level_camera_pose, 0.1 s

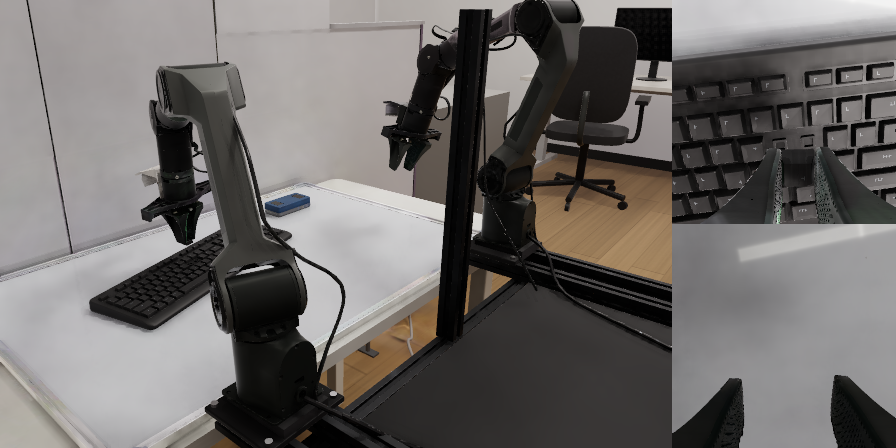R 141 320 1181, -27 96 6, 76 18 62, 39. L -283 398 967, 0 100 8, 52 -6 85, 14. Camera 480, 0 36 93, 100 0 0
R535580545473596506576518562039 L429599492500600508552494585014

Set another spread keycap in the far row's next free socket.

R535580545472596506576518562040 L428603491501600502542497591008
